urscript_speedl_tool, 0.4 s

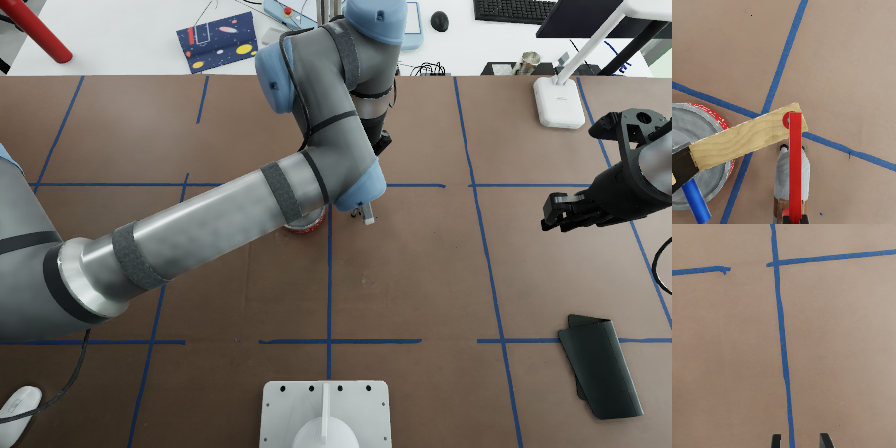R 391 464 174, 0 100 0, 100 0 -10, 30. L 48 539 332, 0 100 -8, 94 3 35, 8. Camera 696, 1 94 35, 100 -1 0

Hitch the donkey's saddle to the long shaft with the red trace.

speedl(in_tool([0.000, 0.000, 0.000, 0.00, 0.00, 0.00]), a=5) # right
rq_move(166) # right
speedl(in_tool([0.001, 0.002, 0.006, 0.00, 0.00, 0.00]), a=5) # left
rq_move(255) # left
